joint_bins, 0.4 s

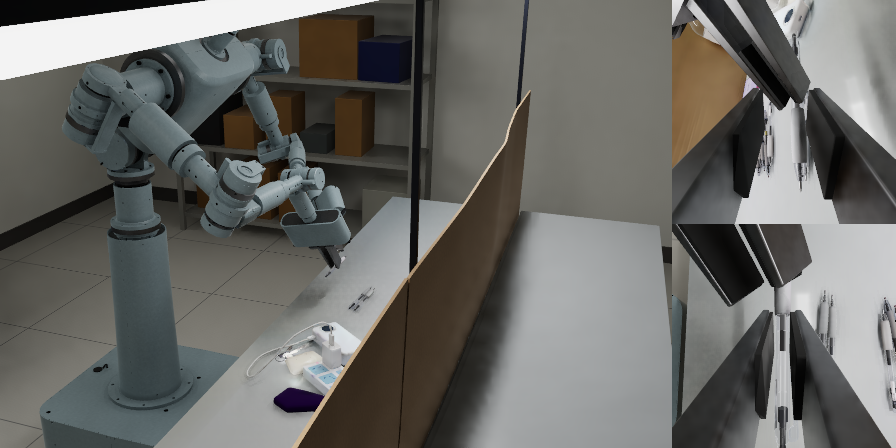R joints 14 77 2 -98 49 58 -4, 374 34 98, 19 50 -84, 98 -2 20, 10. L joints 37 58 -24 -112 9 23 30, 358 72 112, 52 -74 -42, -60 3 -80, 27. Camera 1001 -1676 867, -32 88 -34, 94 34 0

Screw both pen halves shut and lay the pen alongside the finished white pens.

128 128 128 128 128 128 128 10 127 127 129 123 127 132 128 121
